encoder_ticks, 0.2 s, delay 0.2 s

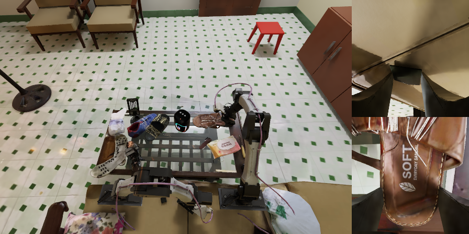R joints -2 141 119 -70 -25 -91, 465 -287 115, -2 43 -90, 100 -3 -4, 72. L joints -93 127 67 -30 0 31, 3 -11 13, 0 0 -100, -84 55 0, 39. Camera -134 7 1047, 55 3 -83, 4 -100 -2
2024,3648,3397,1248,1764,1017,72,994,3488,2808,1702,2050,2395,39

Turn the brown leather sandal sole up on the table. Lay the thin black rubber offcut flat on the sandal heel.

2013,3570,3341,1263,1734,1058,67,995,3435,2818,1631,2044,2396,34
